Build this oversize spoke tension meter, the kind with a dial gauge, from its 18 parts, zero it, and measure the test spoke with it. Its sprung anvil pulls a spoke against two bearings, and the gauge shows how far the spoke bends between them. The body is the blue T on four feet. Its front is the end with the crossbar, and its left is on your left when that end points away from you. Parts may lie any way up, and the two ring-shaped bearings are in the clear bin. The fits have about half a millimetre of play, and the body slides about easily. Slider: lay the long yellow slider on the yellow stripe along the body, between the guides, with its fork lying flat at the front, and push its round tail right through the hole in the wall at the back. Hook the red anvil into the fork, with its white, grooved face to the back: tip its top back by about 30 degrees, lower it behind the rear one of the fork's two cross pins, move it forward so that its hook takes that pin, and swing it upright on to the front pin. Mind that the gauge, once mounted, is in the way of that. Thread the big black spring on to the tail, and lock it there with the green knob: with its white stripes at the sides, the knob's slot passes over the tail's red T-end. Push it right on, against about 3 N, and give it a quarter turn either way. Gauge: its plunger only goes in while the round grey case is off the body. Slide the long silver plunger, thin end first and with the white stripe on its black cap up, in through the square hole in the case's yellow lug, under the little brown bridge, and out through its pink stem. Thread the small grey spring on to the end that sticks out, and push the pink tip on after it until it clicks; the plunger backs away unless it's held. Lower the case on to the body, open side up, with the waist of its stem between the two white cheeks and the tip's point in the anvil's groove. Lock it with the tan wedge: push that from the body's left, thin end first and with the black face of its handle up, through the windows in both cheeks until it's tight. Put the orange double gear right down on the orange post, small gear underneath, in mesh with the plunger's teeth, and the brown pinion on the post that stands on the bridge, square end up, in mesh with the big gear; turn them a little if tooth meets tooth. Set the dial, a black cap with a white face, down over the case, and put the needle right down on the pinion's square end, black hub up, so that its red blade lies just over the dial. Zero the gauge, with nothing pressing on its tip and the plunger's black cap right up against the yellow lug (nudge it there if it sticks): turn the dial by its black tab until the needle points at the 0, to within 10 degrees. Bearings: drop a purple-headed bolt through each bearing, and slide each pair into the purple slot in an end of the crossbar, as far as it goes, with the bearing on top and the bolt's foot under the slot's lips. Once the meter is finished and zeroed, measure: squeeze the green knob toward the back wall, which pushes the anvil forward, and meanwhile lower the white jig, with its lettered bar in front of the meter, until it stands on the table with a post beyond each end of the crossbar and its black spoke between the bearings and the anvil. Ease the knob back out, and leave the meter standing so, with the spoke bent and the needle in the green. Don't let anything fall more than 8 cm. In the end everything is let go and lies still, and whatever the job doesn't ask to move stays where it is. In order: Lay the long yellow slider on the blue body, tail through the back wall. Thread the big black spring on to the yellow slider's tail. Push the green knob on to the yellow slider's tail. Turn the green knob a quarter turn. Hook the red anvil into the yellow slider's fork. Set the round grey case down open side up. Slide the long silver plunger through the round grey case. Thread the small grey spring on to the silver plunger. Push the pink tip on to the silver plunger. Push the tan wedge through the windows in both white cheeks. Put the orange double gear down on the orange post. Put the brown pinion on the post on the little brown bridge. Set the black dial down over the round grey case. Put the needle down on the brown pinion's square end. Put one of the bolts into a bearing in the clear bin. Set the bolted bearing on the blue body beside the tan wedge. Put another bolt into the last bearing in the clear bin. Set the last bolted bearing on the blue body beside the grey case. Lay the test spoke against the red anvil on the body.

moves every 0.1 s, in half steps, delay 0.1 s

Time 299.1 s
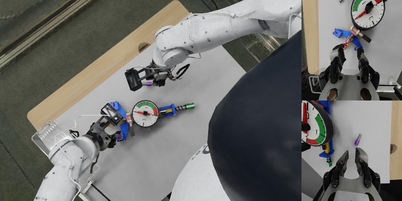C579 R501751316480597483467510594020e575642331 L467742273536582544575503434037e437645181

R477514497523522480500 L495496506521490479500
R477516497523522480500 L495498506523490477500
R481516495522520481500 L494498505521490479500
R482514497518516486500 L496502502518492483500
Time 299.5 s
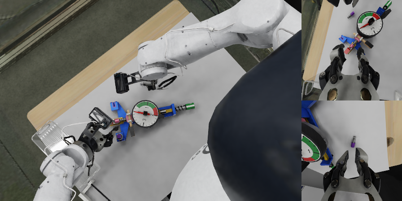C579 R496754317494600502483497599020e563644325 L466739277544566561580502440037e438646178

R488512496516512489500e467522467 L500502503514494485500
R496508499509508495500e485516481 L501504498506496492500
R494508495506508495500 L504504495e509510492
R493508502512512491500 L506502495
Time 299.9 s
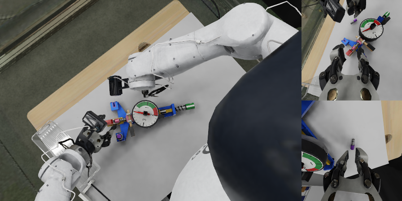C579 R494756317501599512491488599020e556647319 L464739278546558568583501444037e440648177

R490510497513512490500 L509502495
R491510498512510491500 L509502495
R496506499508506496500 L509504495
L506502495
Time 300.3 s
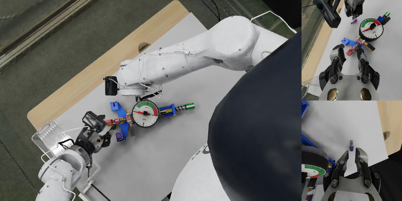C579 R492757317508598520498480598020e550649313 L464739278546557568583501444037e440649176

R503502502 L505502496
L504502498
L504502498
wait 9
R500516503
R500530503
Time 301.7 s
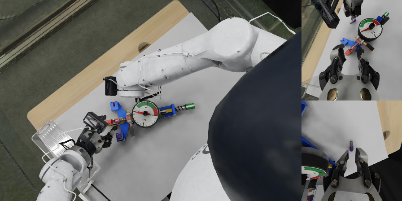C579 R492758318509597521498479598020e550650312 L465739277546557568583500444037e440649176

R502532501497500500500
R500524500
R502518501
R500516497
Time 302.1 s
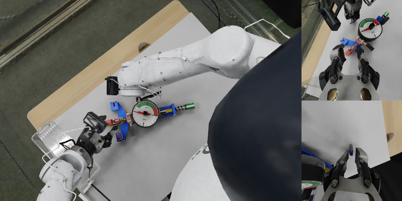C579 R493763318509598520498480598020e549653309 L465739277546557568583500444037e440649176

R500514500
R500514500
R500514500
R500512500
